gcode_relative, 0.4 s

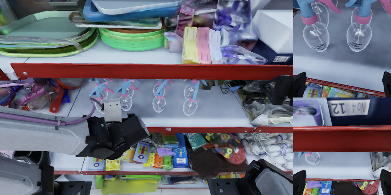R 193 -350 305, 84 3 -55, 1 -100 -4, 90. L 229 127 113, 86 14 -49, 16 -99 0, 90. Camera -75 17 558, 68 -2 -74, -2 -100 1

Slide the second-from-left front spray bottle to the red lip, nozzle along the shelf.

T2 G91 G1 X14.3 Y-17.3 Z-15.4 A1.5 B-2.1 C1.0 S89.6
